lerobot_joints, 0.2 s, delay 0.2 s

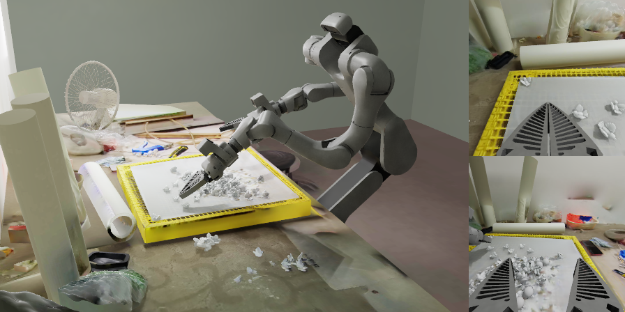R joints -127 3 9 -163 4 -17 6, 341 -265 209, 93 -1 -36, 0 -100 2, 119. L joints 46 -9 24 -113 -24 65 45, 606 11 96, 77 -1 -64, -2 -100 -1, 0. Camera 1035 1678 867, -33 -88 -34, -94 35 0
{"right_j1.pos": -126.8, "right_j2.pos": 3.3, "right_j3.pos": 8.6, "right_j4.pos": -162.8, "right_j5.pos": 4.3, "right_j6.pos": -17.0, "right_j7.pos": 6.1, "right_grip.pos": 99, "left_j1.pos": 45.7, "left_j2.pos": -9.2, "left_j3.pos": 24.3, "left_j4.pos": -112.9, "left_j5.pos": -23.5, "left_j6.pos": 65.3, "left_j7.pos": 45.1, "left_grip.pos": 0}

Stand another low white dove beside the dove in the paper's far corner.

{"right_j1.pos": -126.8, "right_j2.pos": 3.3, "right_j3.pos": 8.6, "right_j4.pos": -162.8, "right_j5.pos": 4.3, "right_j6.pos": -17.0, "right_j7.pos": 6.1, "right_grip.pos": 99, "left_j1.pos": 44.3, "left_j2.pos": 3.9, "left_j3.pos": 21.6, "left_j4.pos": -120.3, "left_j5.pos": -29.9, "left_j6.pos": 71.8, "left_j7.pos": 30.9, "left_grip.pos": 30}
